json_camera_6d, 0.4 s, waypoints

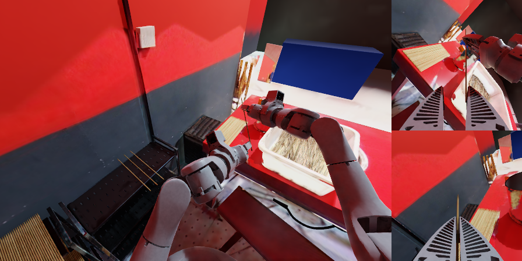R 238 -113 792, -25 -27 93, 89 32 33, 5. L 187 68 638, 52 -12 84, 72 -47 -51, 53. Base. Camera 642, 0 -78 -63
{"right": {"position": [0.238, -0.113, 0.792], "rotation": [0.389, -0.908, -0.155, 0.886, 0.322, 0.334], "gripper": 0.005}, "left": {"position": [0.187, 0.068, 0.638], "rotation": [-0.460, -0.872, 0.165, 0.717, -0.474, -0.511], "gripper": 0.053}, "base": [0.000, 0.000, 0.000]}

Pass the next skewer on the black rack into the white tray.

{"right": {"position": [0.506, -0.085, 0.805], "rotation": [0.479, -0.850, -0.221, 0.843, 0.515, -0.154], "gripper": 0.000}, "left": {"position": [0.187, 0.068, 0.638], "rotation": [-0.460, -0.873, 0.164, 0.716, -0.474, -0.512], "gripper": 0.055}, "base": [0.000, 0.000, 0.001]}
